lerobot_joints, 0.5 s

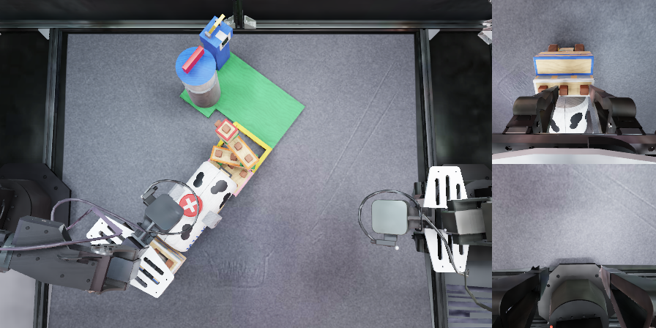R joints 6 -38 39 -2 87 6, -9 -303 193, 1 0 -100, 100 -1 1, 52. L joints -15 -7 25 1 71 -65, -73 176 137, 0 -3 -100, 62 78 -2, 45. Camera 2 -9 844, 12 0 -99, 0 -100 0
{"right_j1.pos": 5.8, "right_j2.pos": -38.4, "right_j3.pos": 39.0, "right_j4.pos": -1.5, "right_j5.pos": 86.6, "right_j6.pos": 6.0, "right_grip.pos": 97, "left_j1.pos": -14.8, "left_j2.pos": -7.3, "left_j3.pos": 24.8, "left_j4.pos": 0.6, "left_j5.pos": 71.0, "left_j6.pos": -65.3, "left_grip.pos": 83}

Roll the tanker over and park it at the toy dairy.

{"right_j1.pos": 5.8, "right_j2.pos": -38.4, "right_j3.pos": 39.0, "right_j4.pos": -1.5, "right_j5.pos": 86.6, "right_j6.pos": 6.0, "right_grip.pos": 100, "left_j1.pos": -6.9, "left_j2.pos": -2.2, "left_j3.pos": 20.3, "left_j4.pos": 0.8, "left_j5.pos": 71.8, "left_j6.pos": -58.3, "left_grip.pos": 0}
